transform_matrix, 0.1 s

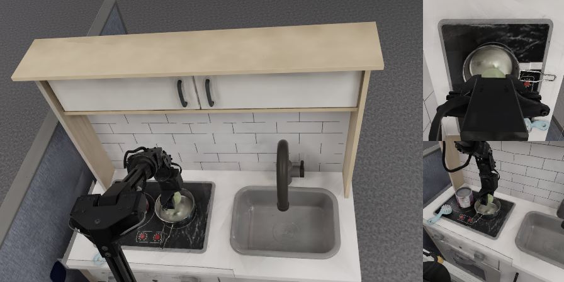R 305 39 68, -1 -1 -100, -100 -2 1, 33. Camera -194 -255 886, 62 21 -76, 15 -98 -15
matrix: 0.019 -1.000 -0.015 0.305 -1.000 -0.019 -0.013 0.039 0.013 0.015 -1.000 0.068; gripper: 0.033

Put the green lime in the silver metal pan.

matrix: 0.017 -1.000 -0.009 0.304 -1.000 -0.017 0.004 0.041 -0.004 0.009 -1.000 0.059; gripper: 0.000
